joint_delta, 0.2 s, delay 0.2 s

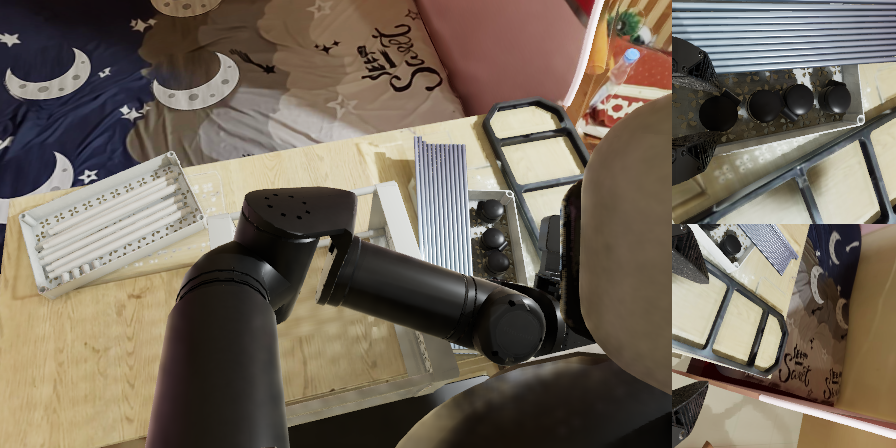R joints 4 -7 -47 -129 33 48 94, 367 -444 192, 73 32 -60, 37 -93 -4, 92. L joints -65 1 -115 -106 117 -10 81, 255 -165 41, 44 -18 -88, -39 -92 -1, 39. Camera 82 159 767, 44 -10 -89, -21 -98 0

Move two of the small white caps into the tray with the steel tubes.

L452525570456556541532501
